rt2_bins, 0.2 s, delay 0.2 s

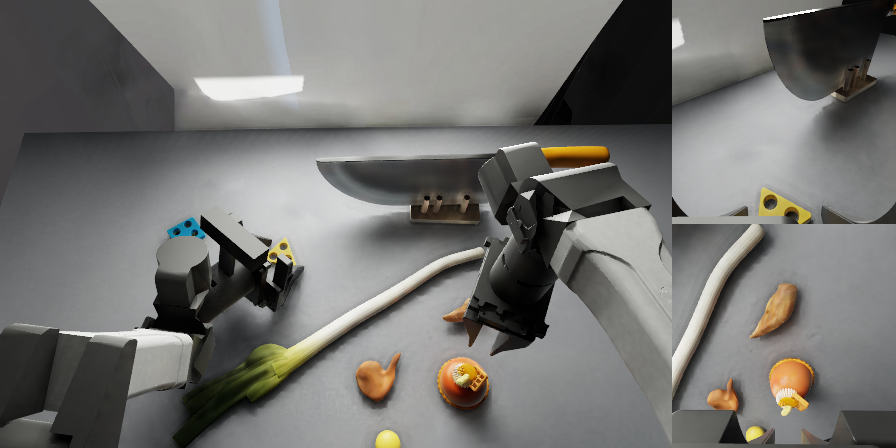R 331 -131 124, 0 0 -100, -37 -93 0, 23. L 482 130 10, 75 -59 -32, -62 -79 0, 64. Camera 142 32 736, 49 2 -87, 5 -100 0

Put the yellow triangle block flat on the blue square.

0 128 128 128 128 128 128 177 128 128 128 128 128 127 174
